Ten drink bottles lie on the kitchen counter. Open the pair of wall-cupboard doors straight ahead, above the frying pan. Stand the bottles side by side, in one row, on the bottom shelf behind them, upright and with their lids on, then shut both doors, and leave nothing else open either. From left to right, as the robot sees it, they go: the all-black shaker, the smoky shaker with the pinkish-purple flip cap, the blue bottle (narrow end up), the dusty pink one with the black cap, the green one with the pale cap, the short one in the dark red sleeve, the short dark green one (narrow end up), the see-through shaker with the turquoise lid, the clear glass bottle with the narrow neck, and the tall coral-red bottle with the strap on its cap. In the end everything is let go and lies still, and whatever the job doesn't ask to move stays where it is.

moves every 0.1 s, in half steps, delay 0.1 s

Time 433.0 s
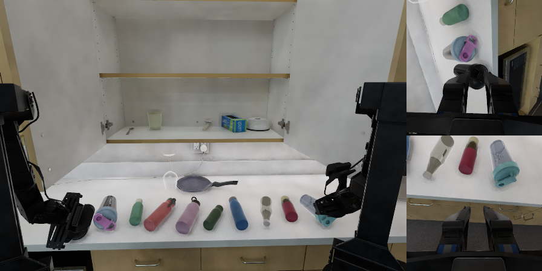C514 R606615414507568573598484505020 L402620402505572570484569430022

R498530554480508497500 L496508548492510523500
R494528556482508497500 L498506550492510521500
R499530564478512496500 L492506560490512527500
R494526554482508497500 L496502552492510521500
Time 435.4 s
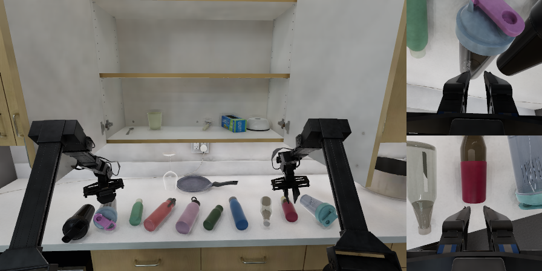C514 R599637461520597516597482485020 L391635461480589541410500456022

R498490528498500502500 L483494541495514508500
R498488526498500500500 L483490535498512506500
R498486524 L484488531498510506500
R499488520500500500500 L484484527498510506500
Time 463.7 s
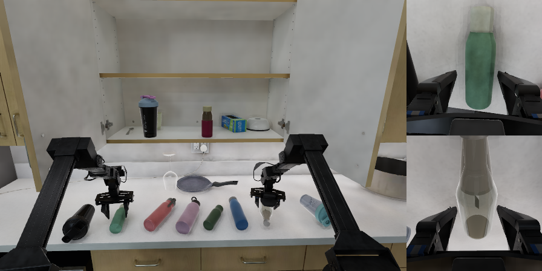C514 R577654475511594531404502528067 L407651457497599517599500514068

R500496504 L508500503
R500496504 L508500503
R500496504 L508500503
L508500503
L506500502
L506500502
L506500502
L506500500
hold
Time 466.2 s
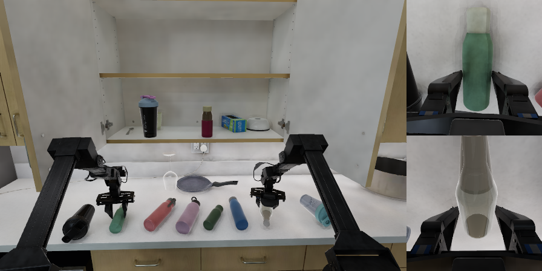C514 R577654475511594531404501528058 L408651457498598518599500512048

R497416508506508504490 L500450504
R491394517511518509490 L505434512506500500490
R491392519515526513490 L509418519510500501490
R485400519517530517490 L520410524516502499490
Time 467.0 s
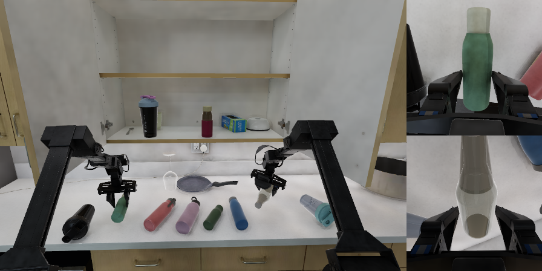C514 R575632476506593537421482558058 L415634458499597526600499509048

R474420520518534523490 L564402535534508499490
R472420520520534524490 L568404533536508499490
R470422520520534524490 L568404533536508497490
R468422520520532526490 L568406531538508497490
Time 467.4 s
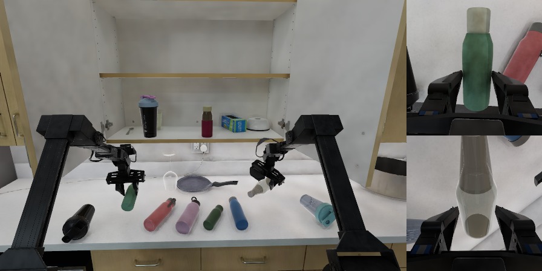C514 R573624477504591542438469572058 L424623461501591541600497504048

R468420520520532526490 L566408529538508497490
R469422518520532528490 L566410527538508495490
R471422518520532528490 L566412525536508495490
R473422518520532528490 L566412525536508495490
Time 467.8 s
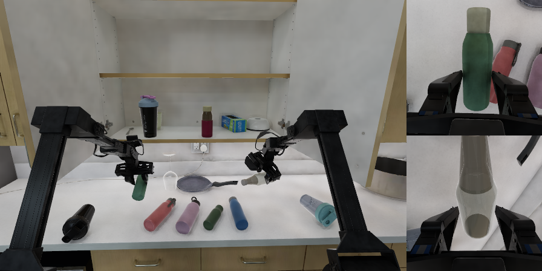C514 R571615479501587549465454581058 L436610465505581559600495498048

R471422518518532527490 L566412525536510495490
R473422516518530527490 L564414523536510495490
R471420516520530530490 L564412523536508495490
R473420516522530530490 L564412523536508495490
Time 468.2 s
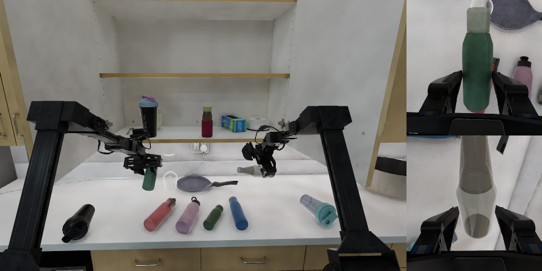C514 R569607480499583555491445583058 L447600467511568572599494491048

R473420516520530530490 L564412523538510495490
R473420516520530530490 L562414523538510495490
R473420516520530532490 L560412525537510493490
R473420514522528532490 L560412527537508493490
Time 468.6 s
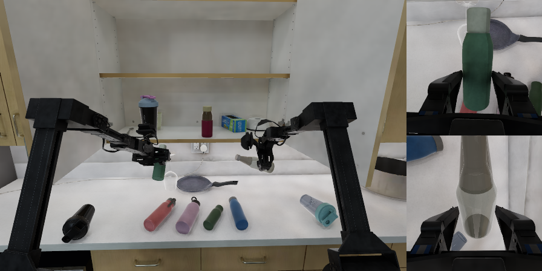C514 R567598482497578562519440577058 L456589470516553583599494485048

R477418514522528532490 L562412527538508495490
R479418514522528534490 L562410529538508495490
R479420512520528534490 L560410531539508493490
R477418512522526534490 L558410532539508491490
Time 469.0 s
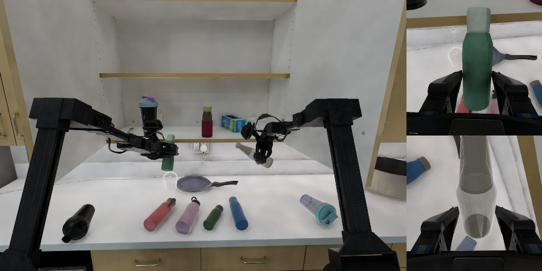C514 R566590483496573569545440566058 L466579473522537590598495479048

R477416512522526534490 L558412532539508493490
R479416512522524534490 L560426533537508493490
R479418512521524536490 L560432533535506493490
R481418511521524536490 L558438530534506495490
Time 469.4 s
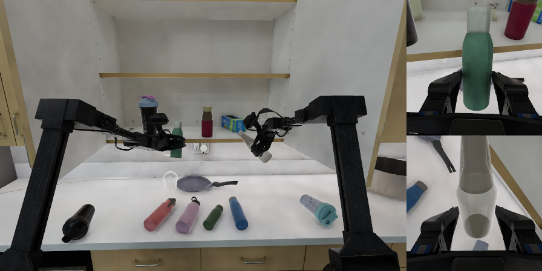C514 R565582484495566575568447551058 L474567477526517595596496474048

R481418511521524536490 L554440528533506494490
R483420511521522536490 L548442526531506494490
R481418513523522536490 L544446523529504494490
R485420513523522538490 L540448523526504496490
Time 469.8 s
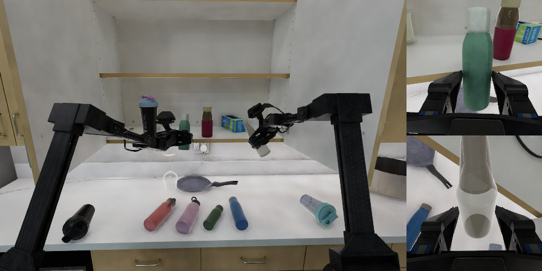C514 R565575485495560580584459536058 L481561481529503596596498471048

R485418513523520536490 L537452521526504496490
R487424515521518536490 L533456518522504496490
R487426517521518536490 L529460516520502495490
R489430517522516532490 L525464514518502495490
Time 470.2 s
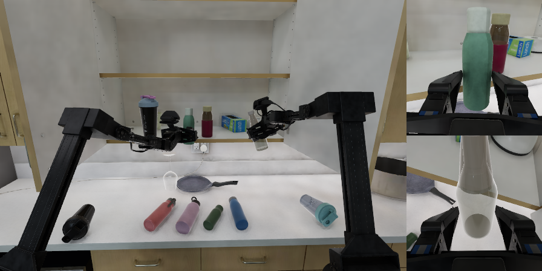C514 R564568486495552585596480518058 L486555484530490595595501470048

R491428517522512526490 L523468510516502497490
R491430517521508518490 L518472507512502497490
R491434517519506515490 L516478505508502497490
R491434517519506515490 L512480503506502498490
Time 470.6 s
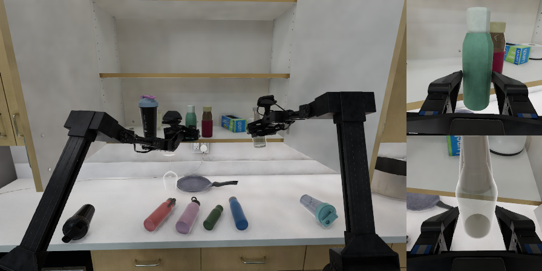C514 R565565488495548588599491510058 L488553485530485594595501469048

R493438518517504513490 L512482503506502498490
R493440518517504513490 L510482501506500498490
R495444520517504515490 L510484501
R493452516515504509490 L510482501
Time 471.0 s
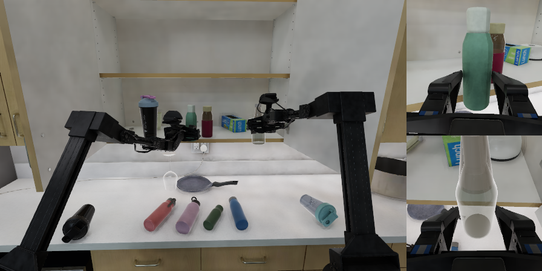C514 R564561489495543590600500506058 L488552485530484594595502470048

R493456514514502505490 L510488501
R495462512512500501490 L504490500
R493464510510498501490 L502496500
R493466510510498499490
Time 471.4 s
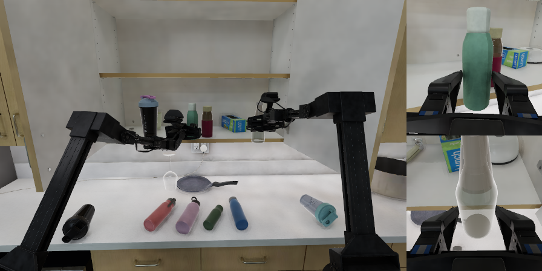C514 R564560490495542591600503504058 L489551485531482594595502469048

R493466510510498499490
R493472508508498499490
R496480504
R496492502
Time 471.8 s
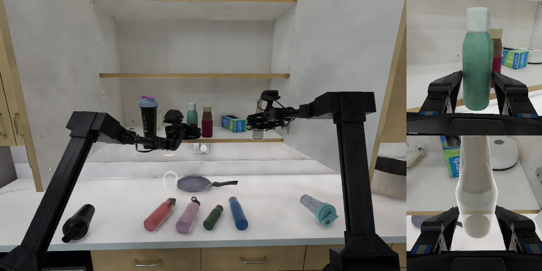C514 R564557491495539592600502504058 L489551485531482594595502469048

R496492502
hold
R496496500
hold
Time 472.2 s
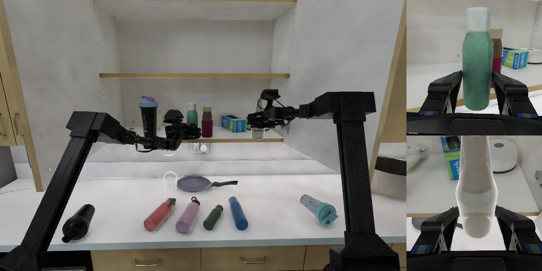C514 R564556491495538592600502505058 L489551485531482594595502469048

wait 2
R499502520 L503500520
R497504538 L503500540
R498514558 L502500558
R497528566 L497500566
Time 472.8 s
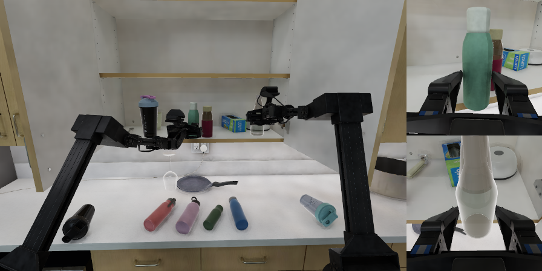C514 R564552495495536593600502505058 L491550489531482593595502469048

R497528562 L491498564
R498526556 L484500559
R498522548 L480500551
R499524542 L483500543
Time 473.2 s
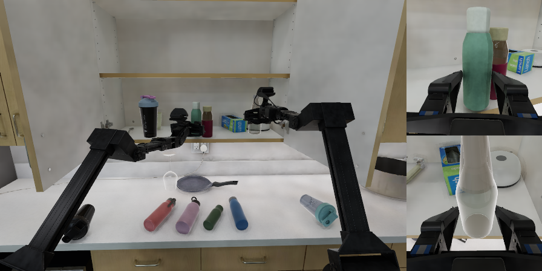C514 R563553506495536593600501505058 L493551500532482593595502468048

R500522526 L484498527
R500524522 L482498521
R500522522 L485498519
R501522518 L483500517
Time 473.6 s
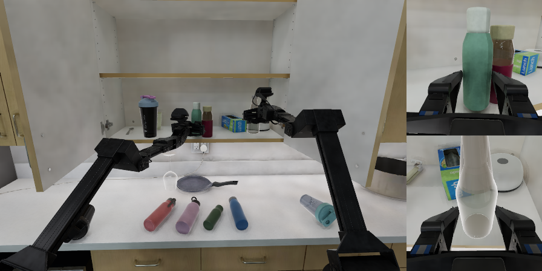C514 R563554511495536593600501505058 L494552503532482593595502468048

R501526514 L481500515
R501528514 L479498514
R501530514 L481500513
R501534510 L479504512
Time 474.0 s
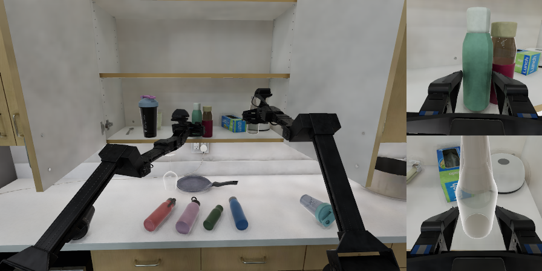C514 R563555513495536593600501505058 L494553505532483593595502468048

R502532506 L481506509
R502528504 L479504508
R502524504 L479498507
R502526502 L481498507
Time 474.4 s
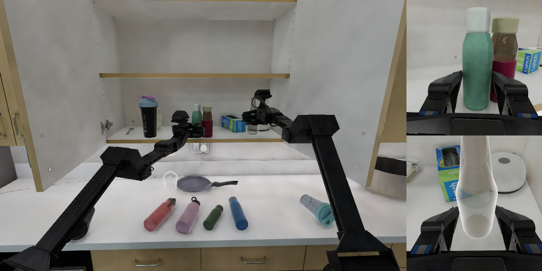C514 R563556513495536593600501505058 L494554505532482593595502468048

R502528502 L479498507
R502524502 L482496505
R502524502 L481498507
R502522502 L481498507
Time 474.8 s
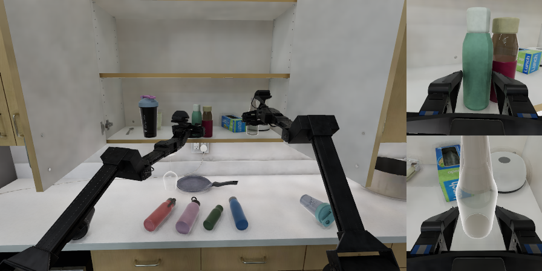C514 R563558514495537593600501505058 L493554505532482593595502468048

R502516500 L486500505
R502508500 L492498501
R502508500
R502506500 L504500498
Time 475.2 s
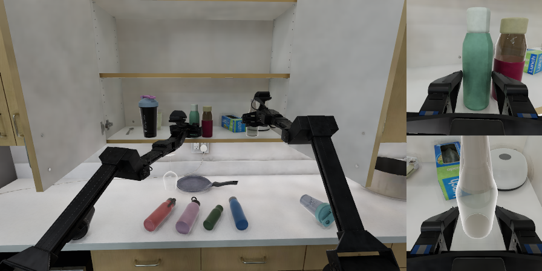C514 R563559514495537593600502505058 L491554506531482594595502469048

R500508500 L506500496
R500508500 L504500498
R500506500 L504498498
R500506500 L504500498
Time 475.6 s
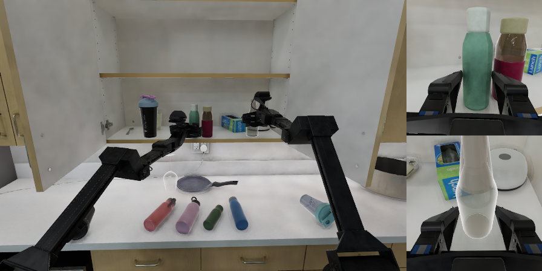C514 R563559514495537593600502505058 L491554506531482593595502469048

R500506500
R500506500
R500506500
hold
R500506500
hold
R500504500
R500504500
R500504500500500500514 L502498498500502500514
R500504500500500500511 L502498498500502498507
R500504500500500500508
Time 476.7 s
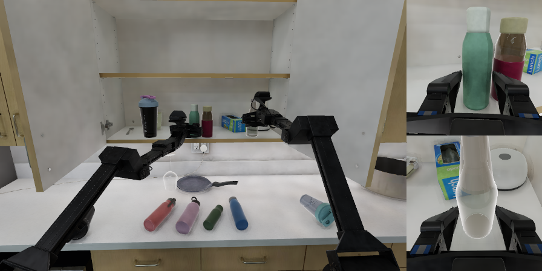C514 R563560514495538592600502505066 L491555506531483593595501468056

R500496500 L500494500
R500492498 L500494500
R500490500 L500494500
R500490500 L500494500
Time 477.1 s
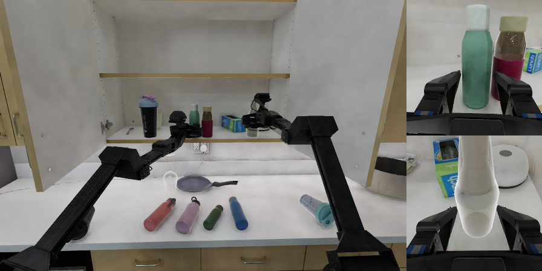C514 R563561514495538592600502505066 L491555506531483593595501468055

R500490500 L500494500
R500490500 L498496500
R501490490 L498498498
R501490480 L496500494
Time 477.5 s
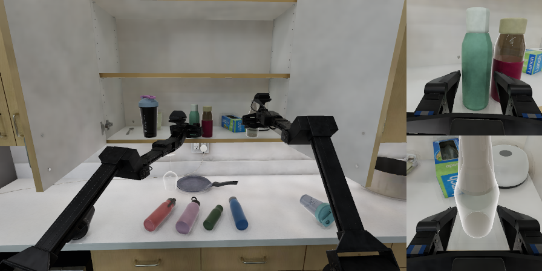C514 R563562514495538592600502505066 L491554506531482593595501468055

R501480462 L495500490
R502468450 L493498487
R503470434502502502500 L491496483
R504476420502502504500 L492498479
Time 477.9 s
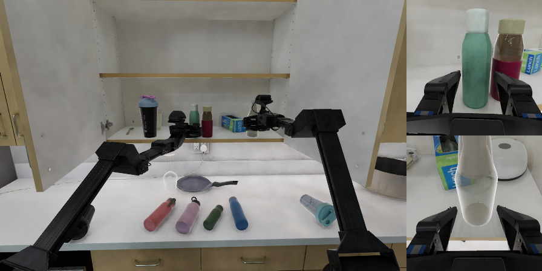C514 R563562506495539592600502504066 L490554504531482593595501468055

R503480436 L491500483
R510498447497508516500 L490500475
R518520449490516527500 L486502467
R521534457486522533500 L481498453
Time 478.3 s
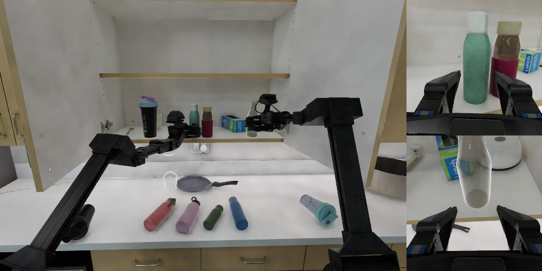C514 R564563496496541591599512499066 L489554500531482593595501468055

R525536466486524533500 L480500444
R528540474486524533500 L482522445488500505500
R530540478486524531500 L484542449477500508500
R531542482486528531500 L491564459469500510500
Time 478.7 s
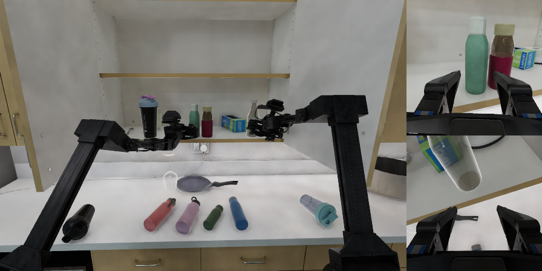C514 R567571491499549587593534482066 L486554491532487594595501468055

R529544484486528531500 L495570466467500510500
R527550486486528529500 L500576472465502511500
R525560488486530527500 L504578472465502511500
R527570488484532527500 L506576474465502509500
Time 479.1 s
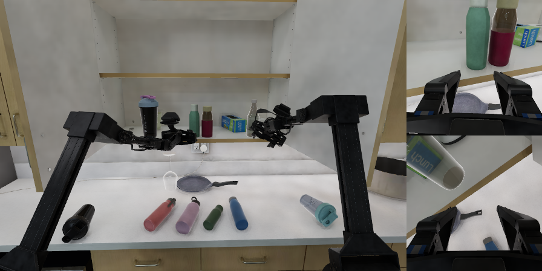C514 R570575489504554584578551464066 L485564487532506595595500468055

R523576490482530525500 L506576474465502509500
R521580492484530525500 L508576473465502509500
R521576493486532525500 L506578472465502509500
R519576493486534523500 L508576473467502510500
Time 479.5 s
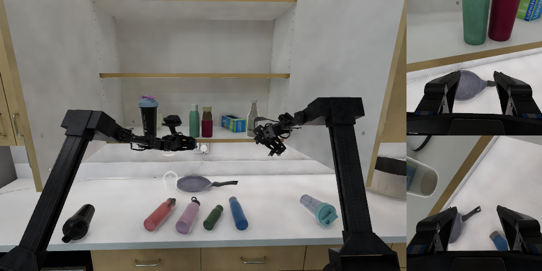C514 R572584488509560579561560448066 L485574484532523592595499467055

R519574493486534523500 L506578470465502511500
R514570495488534521500 L504578468465502511500
R514568497490534521500 L506580468465500511500
R514568497492534521500 L506578470465500509500
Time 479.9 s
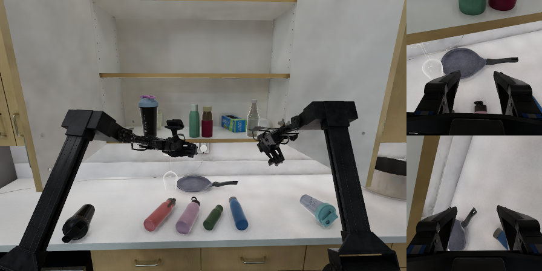C514 R576596486517568572532565431066 L485586479530544584595497468055

R512568497493534520500 L506580470467502512500
R516566497493536518500 L506588468465502511500
R516568495495536518500 L505596466463500511500
R521566493495536518500 L505598464463500513500
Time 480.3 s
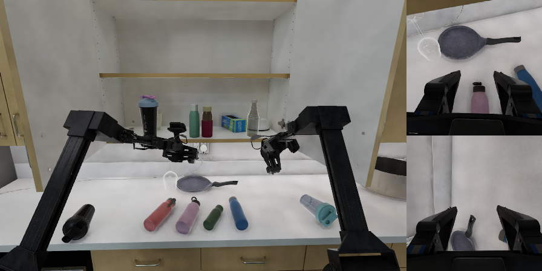C514 R579606485524572565504566425066 L486594475527560575595497468055

R527564492497536516500 L505596464465500513500
R541564491497538514500 L507594462465500513500
R549562492497540514500 L505594460465500511500
R565560489497540514500 L503592458463500511500
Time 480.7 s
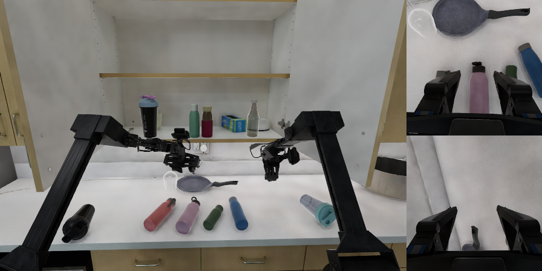C514 R582615484529575560482566427066 L486604470523573564595497469055

R577558488499542514500 L501590458465498511500
R589554487501542512500 L501588458467498512500
R589554485501542512500 L503584458467498512500
R563538489500528506500 L502566468477500510500
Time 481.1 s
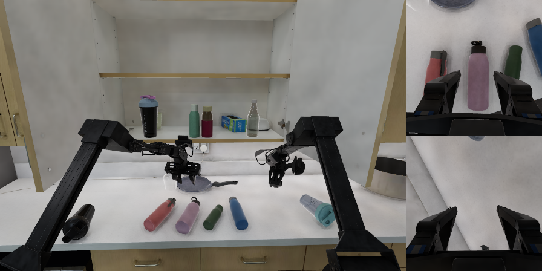C514 R593623483535577554457564437066 L486615465518585550596497471055

R563536487500526506500 L500560470479500508500
R571538487501532508500 L500562470477500508500
R561536486500526506500 L500558474481500507500
R571536483500528506500 L500556470481500507500
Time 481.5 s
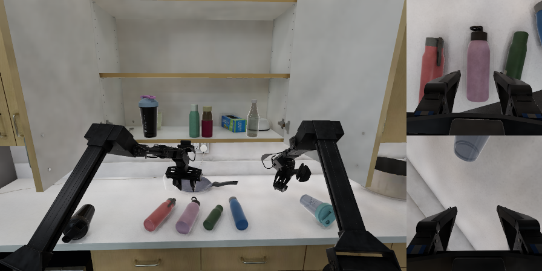C514 R602628482539578549442562447066 L485621461514590541596499472055

R576538482501532508500 L500556470481498507500
R559534482502526506500 L504552474483500507500
R558534480500524504500 L502550474483500507500
R553530484500522504500 L502548474483500507500
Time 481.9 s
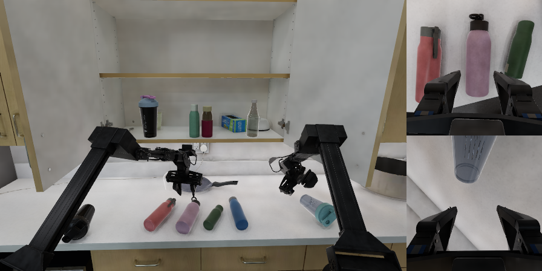C514 R612632480543579544431560460066 L485625458511593535596499472055

R549528486500520504500 L500546476486500505500
R549526484500518502500 L501544480488500505500
R543524485500516502500 L501540482490500505500
R537520487498514502500 L503538480490500503500
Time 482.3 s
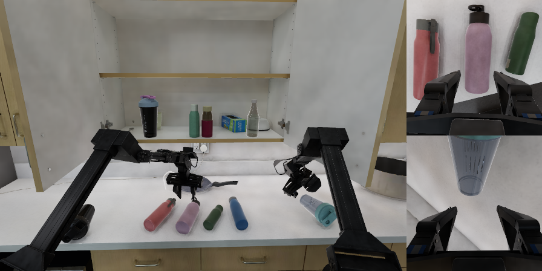C514 R618635479545579541425559470066 L485628457509595530596500473055

R531520486498512502500 L501538480490500503500
R525516488498508500500 L501534484492500503500
R525516486496506500500 L501532486492500503500
R525516488498506500500 L503530486494500502500
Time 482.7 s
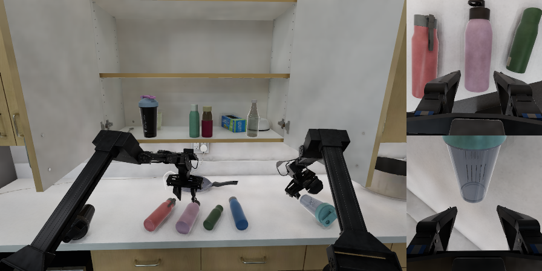C514 R621637478546579540422558475066 L485629456508596528596500473055

R527518486498508500500 L503530486494502502500
R531516488498510500500 L503530486494502502500
R525516490496508500500 L501530486494502502500
R519514489496504500500 L501524488
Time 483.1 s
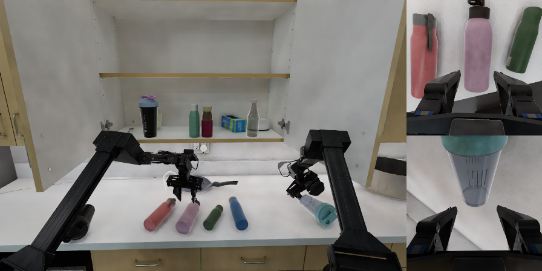C514 R624638478547579539421557479066 L485631455508596527596500473055

R515510489 L501516492
R513510489 L498510494
R513512489 L500506496
R515510489 L500506496
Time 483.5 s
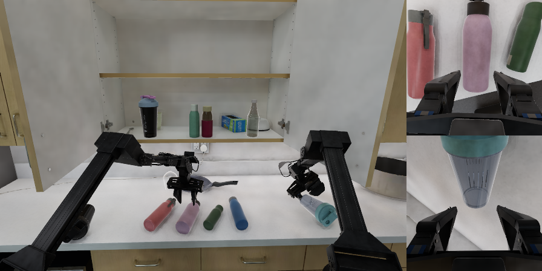C514 R624638478547580538420557479066 L485633454508596526596500473055

R511510491 L498504498
R507508492
R502504498
R498504498
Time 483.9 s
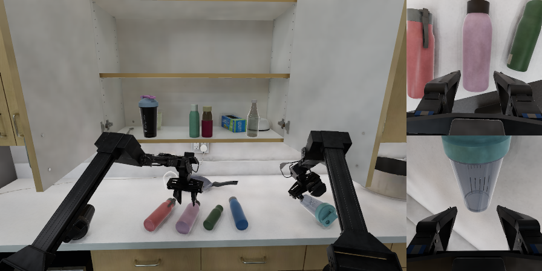C514 R626639476547580537421557479066 L485633454508596525596500473055

hold
hold
hold
R506510502 L500516506500500500514
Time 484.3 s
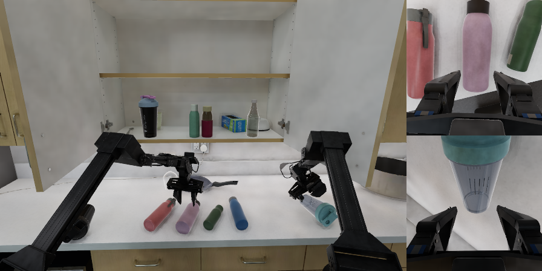C514 R626639476548580537421557479066 L485633454508596525596500473055

R512520507 L499534512500502500514
R519524511 L503546518502502500508
R521522512 L502546524
R517512509 L501530520
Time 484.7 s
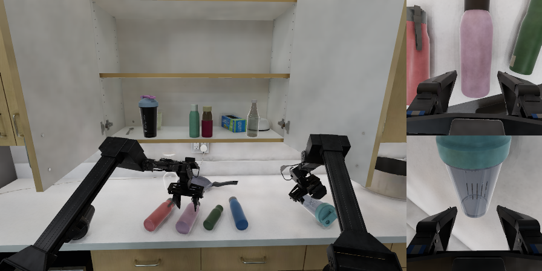C514 R627643477547580536421557478066 L486640455507597524596500471068

R513508511 L499524520
R511510511 L501520518
R509510511 L501520518
R509506511 L499516516
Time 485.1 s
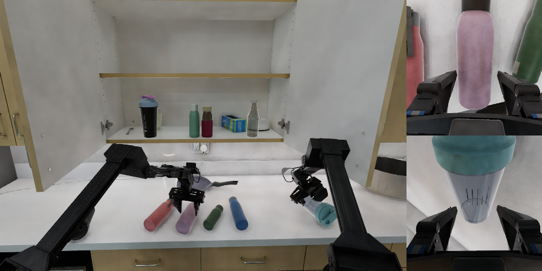C514 R629646478547580536421557478066 L487646456507597524596500471068

R511502509 L499512516
R510506507 L499508516
R508504505 L499504516
R508506505 L497504516
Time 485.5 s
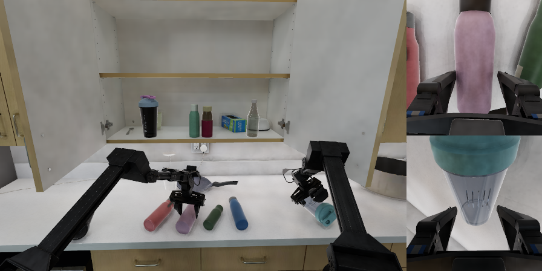C514 R630647479548580537421557478067 L487650457507597524596500471068

R506508506 L497508516
R504508506 L497504516
R500506504 L495500512
R496504502 L495494510
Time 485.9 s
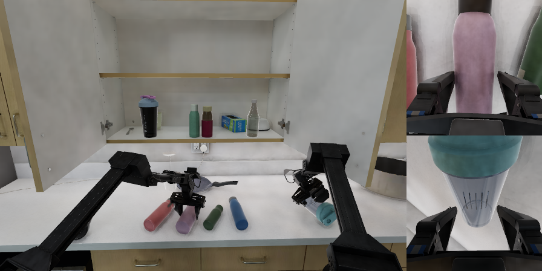C514 R632648480548580537421557479067 L487652458507597525596500471068

R496504502 L495492512
R494504502 L495494510
R494506502 L495492512
R496502502 L495492508
